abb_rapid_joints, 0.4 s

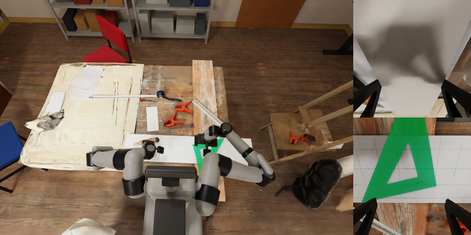R joints -4 74 -6 -141 -24 -50 -91, 309 -187 151, -1 0 -100, 2 100 0, 89. L joints -35 55 -82 -127 -49 72 -73, 292 199 28, 0 27 -96, -100 1 1, 81. Camera -192 -17 1304, 52 1 -86, 3 -100 1
T_ROB_R: MoveAbsJ [-3.9,74.2,-6.5,-140.7,-23.7,-50.2,-91.3], vmax, fine, tool0;
T_ROB_R: g_MoveTo 89.1;
T_ROB_L: MoveAbsJ [-35.0,55.1,-81.6,-126.5,-49.2,72.3,-73.3], vmax, fine, tool0;
T_ROB_L: g_MoveTo 81.2;

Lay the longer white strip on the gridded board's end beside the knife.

T_ROB_L: MoveAbsJ [-34.0,54.6,-81.3,-125.7,-49.4,71.5,-72.4], vmax, fine, tool0;
T_ROB_L: g_MoveTo 40.4;
